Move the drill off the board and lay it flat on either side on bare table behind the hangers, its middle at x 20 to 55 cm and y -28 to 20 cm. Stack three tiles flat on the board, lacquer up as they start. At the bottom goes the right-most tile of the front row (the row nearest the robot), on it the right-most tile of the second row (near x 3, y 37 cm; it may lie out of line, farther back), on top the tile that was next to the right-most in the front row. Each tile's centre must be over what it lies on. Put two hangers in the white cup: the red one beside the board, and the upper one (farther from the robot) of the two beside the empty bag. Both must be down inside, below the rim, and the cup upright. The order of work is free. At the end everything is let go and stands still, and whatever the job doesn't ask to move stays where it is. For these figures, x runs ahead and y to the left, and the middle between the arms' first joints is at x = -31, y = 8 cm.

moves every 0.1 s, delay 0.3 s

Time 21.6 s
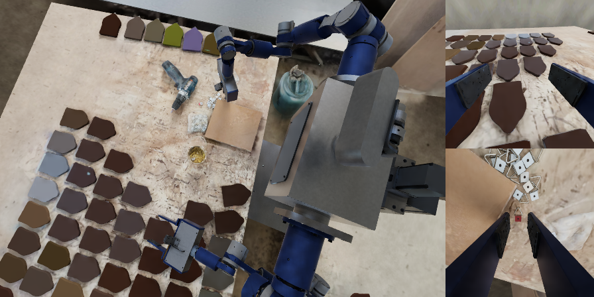C579 R508745360500600499473501596024e564698389 L439723216414538534537499593087e571705161

R500504501
R500504500500501501500
R500504500
R500504500
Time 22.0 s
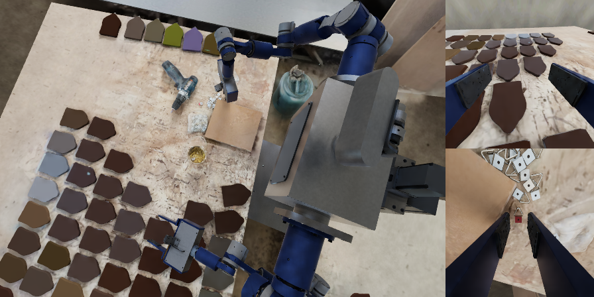C579 R508746360500600499474501597024e565699389 L439723216414538534537499593087e571705161

R500504500
R500503500
R500503500
R500503500
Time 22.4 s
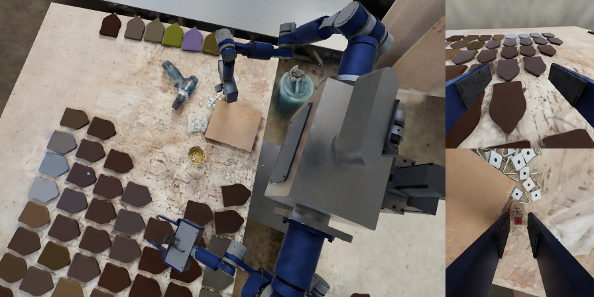C579 R508748360499600499475501597024e566700389 L439723216414538534537499593087e571705161

R500502500
R500503500
R500504500
R500503500
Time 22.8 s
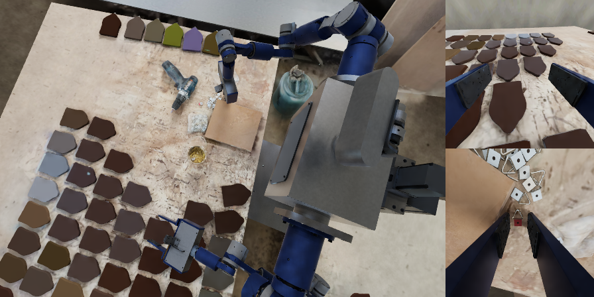C579 R508749360499600499476501597024e567700389 L439723216414538534537499593087e571705161

R500502500
R500500500
hold
hold
